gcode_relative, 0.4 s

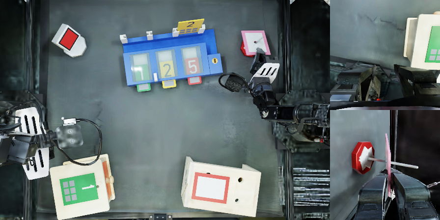R 219 -311 72, 91 0 -41, 41 0 91, 3. L -46 283 205, -1 0 -100, -98 -20 0, 29. Camera -1 1 853, 5 -2 -100, 0 -100 2

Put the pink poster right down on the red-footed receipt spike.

T1 G91 G1 X0.0 Y0.1 Z-7.2 A0.0 B0.0 C0.0 S0.0
T2 G91 G1 X0.0 Y0.0 Z0.0 A0.0 B0.0 C0.0 S29.6
